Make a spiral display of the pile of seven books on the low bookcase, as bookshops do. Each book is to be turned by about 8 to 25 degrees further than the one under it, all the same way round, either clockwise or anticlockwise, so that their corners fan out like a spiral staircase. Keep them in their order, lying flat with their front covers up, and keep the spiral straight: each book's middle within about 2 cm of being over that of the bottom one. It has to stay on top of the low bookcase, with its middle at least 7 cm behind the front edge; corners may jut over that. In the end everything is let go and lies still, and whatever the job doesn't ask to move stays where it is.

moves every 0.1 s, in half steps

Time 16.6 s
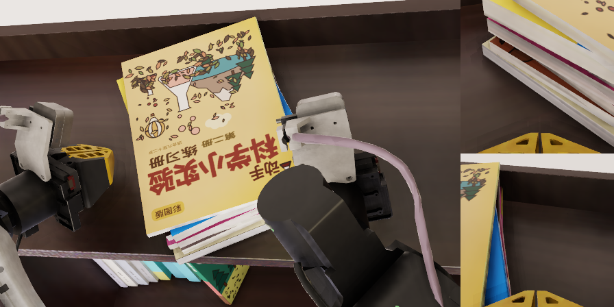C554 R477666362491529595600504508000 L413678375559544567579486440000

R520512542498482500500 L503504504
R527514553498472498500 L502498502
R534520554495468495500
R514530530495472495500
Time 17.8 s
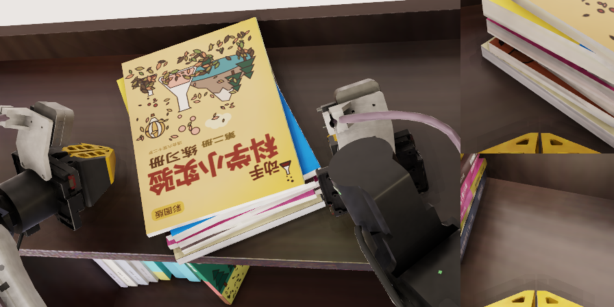C554 R482679372479531593598504521000 L413678375560543567578486439000

R498498488
R498498488
R498496488
R499490490
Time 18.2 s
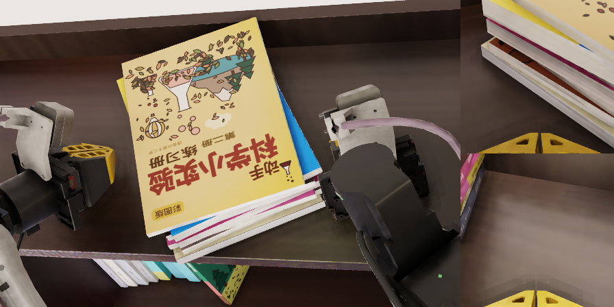C554 R482682372479531593598504521000 L413678375560543567578486439000

R499488490
R499484490
R499484490
R499484490
R499484490
R499486492
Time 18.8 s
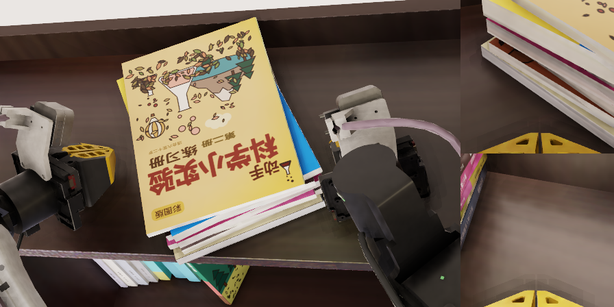C554 R482680371478530593597505522000 L413678375560543567578486439000

R499492494
hold
R498504500
R498504500
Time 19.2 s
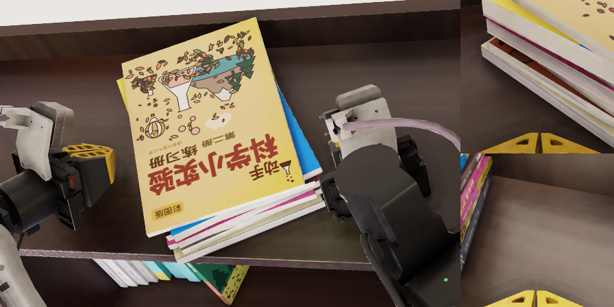C554 R482679370476530592597505523000 L413678375560543567578486439000

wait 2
R488502498
R475502495
R466502490
R462502491
R467500492
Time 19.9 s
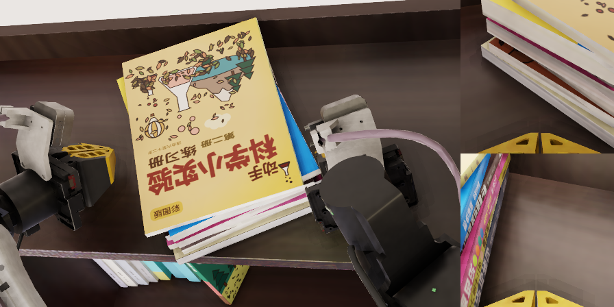C554 R478679368475530592597504525000 L413678375560543567578486439000

R462502491
R456504486500506502500
R453506484498510502500
R449508479499514504500
